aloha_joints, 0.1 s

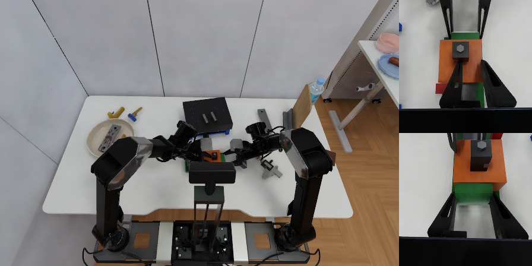R joints 19 114 -53 8 53 -66, 281 -94 31, -5 83 -55, 100 6 0, 48. L joints -42 113 -63 -1 -31 33, 267 -26 60, 5 -75 -66, -100 -7 0, 29. Camera -133 22 853, 56 -1 -83, 0 -100 1
[-0.726, 1.964, -1.106, -0.012, -0.544, 0.575, 0.30, 0.329, 1.988, -0.932, 0.140, 0.929, -1.148, 0.49]

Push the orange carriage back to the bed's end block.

[-0.708, 1.933, -1.117, 0.035, -0.570, 0.598, 0.29, 0.329, 1.988, -0.932, 0.140, 0.929, -1.148, 0.03]
